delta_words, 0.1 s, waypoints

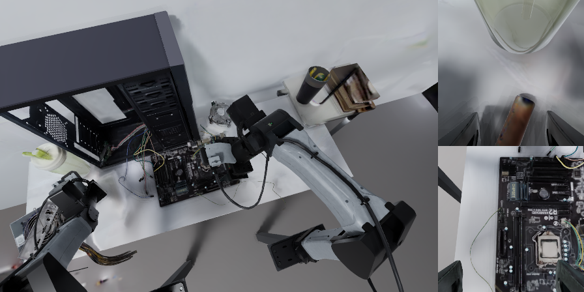R 1 567 160, -56 81 -18, -31 0 95, 72. L -476 750 128, -47 73 50, 73 0 68, 50. Camera 771, 0 93 37, 100 0 0

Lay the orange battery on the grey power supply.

R right 0 tipright 1 open 1 L right 1 down 13 near 2 tipnear 1 tipright 2 close 1
